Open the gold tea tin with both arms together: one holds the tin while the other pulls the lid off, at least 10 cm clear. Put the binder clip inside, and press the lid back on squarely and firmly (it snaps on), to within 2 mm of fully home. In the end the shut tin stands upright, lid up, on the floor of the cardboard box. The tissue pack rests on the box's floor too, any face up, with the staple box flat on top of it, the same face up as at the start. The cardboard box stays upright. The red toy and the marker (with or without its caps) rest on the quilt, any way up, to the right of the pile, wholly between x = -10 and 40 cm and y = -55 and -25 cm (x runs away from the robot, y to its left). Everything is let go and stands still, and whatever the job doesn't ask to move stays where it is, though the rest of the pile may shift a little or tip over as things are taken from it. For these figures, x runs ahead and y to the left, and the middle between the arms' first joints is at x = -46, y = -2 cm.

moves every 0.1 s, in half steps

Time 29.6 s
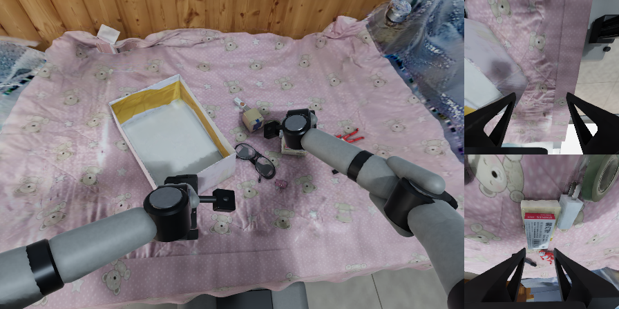C564 R564702362534594507505491600053e582618288 L481675297502600500506500400089e427589241

R507476500497502537523
R520492500497502547513
R519508496496502550500
R515520487493502552500
R508520487493500552500
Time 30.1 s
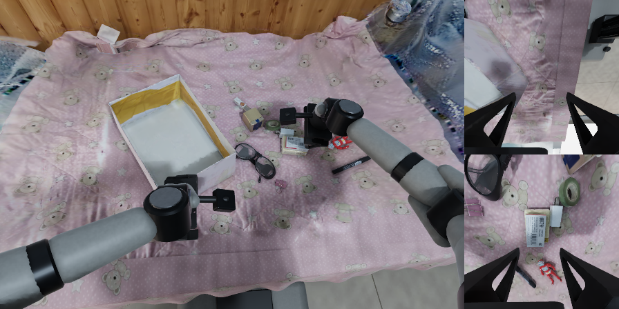C564 R564698364491599505508496600070e598618282 L481675297502600500506500400089e427589241

R509516491494500549500
R506516491494500546500
R505516489496502525500
R508518487496502508500
R503510490
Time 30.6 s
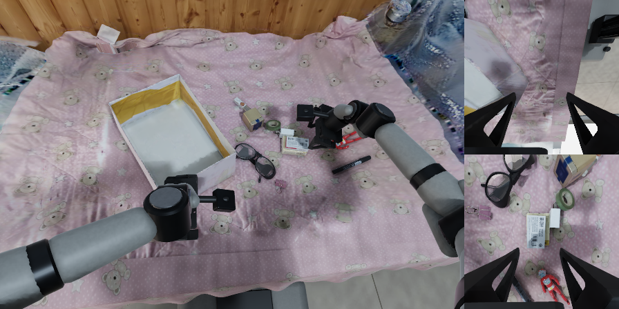C564 R566699364467594503509500600070e604622278 L481675297502600500506500400089e427589241

R501508494
R499508496
R498508494
R501506494
R500502497
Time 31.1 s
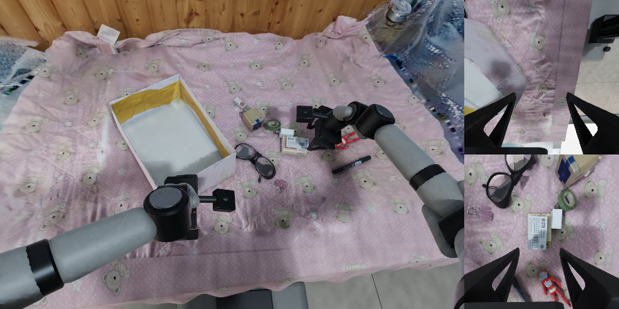C564 R565699363466594503509500600070e604623278 L481675297502600500506500400089e427589241

hold
hold
R499518498
R499534496
R495552496
R484558499
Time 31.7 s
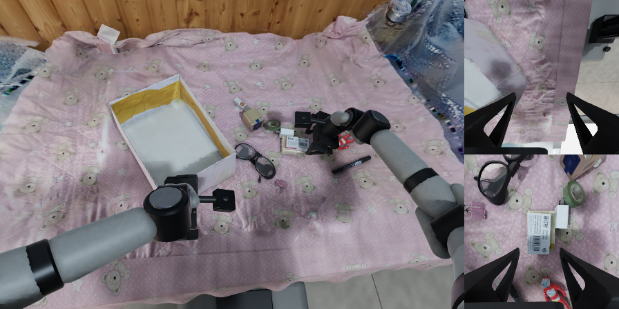C564 R565707362466594502509501600070e602625279 L481675297502600500506500400089e427589241

R480546502
R480534502
R491514504
R498504504
R501498504502498499462
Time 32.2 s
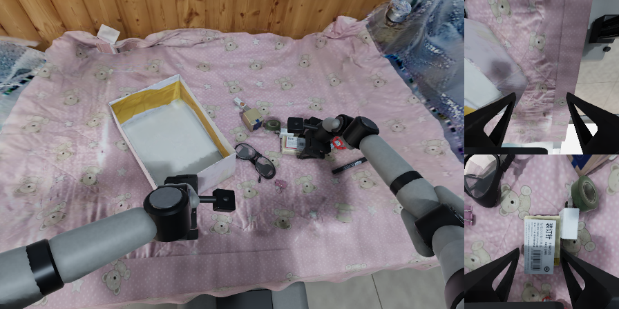C564 R562713362465594502508501600064e597629280 L481675297502600500506500400089e427589241

R501498504502498499462
R502498503502500499476
R502498503500500497486
R502498503502500499486
R501498502502500499486
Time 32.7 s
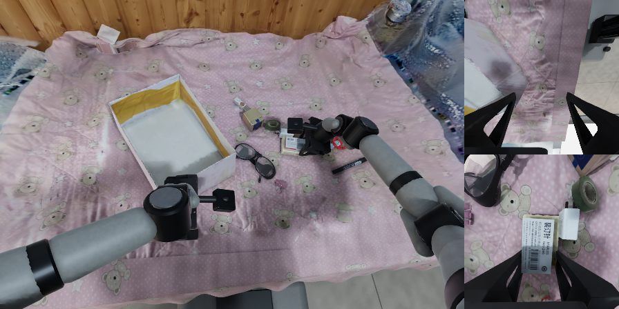C564 R562713362466594502508501600047e597629280 L481675297502600500506500400089e427589241

hold
hold
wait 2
R500482500 L497496492500522500500
R500462500 L495494484500542500500
R497430500 L485490476501550504500
